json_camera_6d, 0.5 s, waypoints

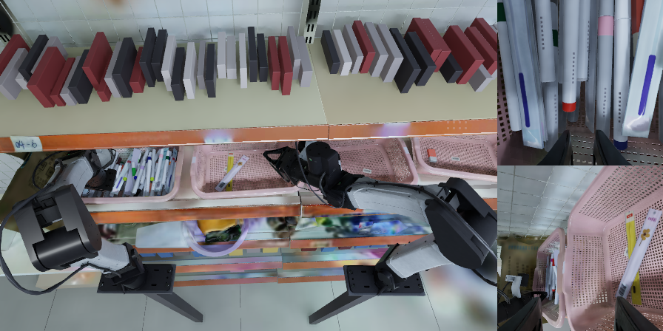R 66 -20 846, -72 -31 62, 42 51 75, 46. L -471 57 917, -31 26 91, 94 20 26, 16. Camera 867, -1 -55 -84
{"right": {"position": [0.066, -0.020, 0.846], "rotation": [0.549, -0.802, 0.234, 0.424, 0.509, 0.749], "gripper": 0.046}, "left": {"position": [-0.471, 0.057, 0.917], "rotation": [0.117, -0.943, 0.312, 0.944, 0.203, 0.260], "gripper": 0.016}}

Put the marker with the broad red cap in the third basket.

{"right": {"position": [0.066, -0.021, 0.846], "rotation": [0.554, -0.798, 0.237, 0.421, 0.514, 0.748], "gripper": 0.046}, "left": {"position": [-0.483, 0.049, 0.927], "rotation": [0.153, -0.942, 0.300, 0.949, 0.224, 0.221], "gripper": 0.015}}
